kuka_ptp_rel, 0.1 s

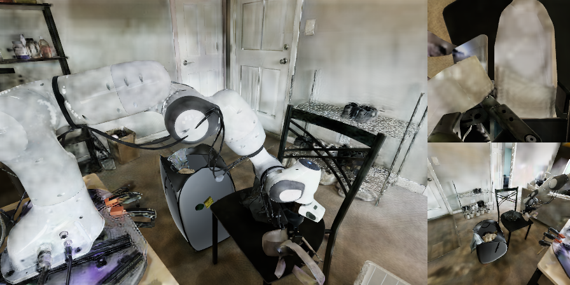R joints -28 79 -1 -67 4 141 8, 584 -321 -240, -7 5 -100, 63 78 -1, 68. Camera 2 -571 479, 59 67 -45, 74 -68 -3

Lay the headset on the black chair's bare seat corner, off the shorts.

PTP_REL {A1 0.01, A2 0.00, A3 -0.01, A4 0.05, A5 0.00, A6 -0.05, A7 0.01}
GRIP(27.7)
